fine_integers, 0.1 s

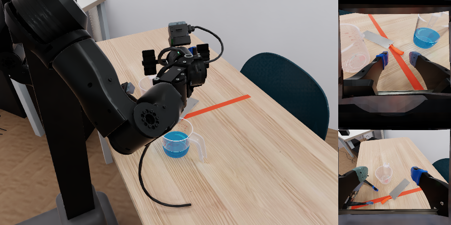R 282 0 243, 25 91 -33, 96 -26 0, 95. L 199 18 48, 83 -43 -35, -47 -88 -2, 49. Camera -24 -619 634, 33 68 -65, 90 -44 -2
28216,31,24322,-16752,-12794,-11925,9540,19858,1764,4825,23103,-5857,16179,4857

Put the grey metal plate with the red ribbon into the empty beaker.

28123,-523,24143,-16856,-12878,-11954,9540,21213,661,4542,23221,-5726,16007,4784
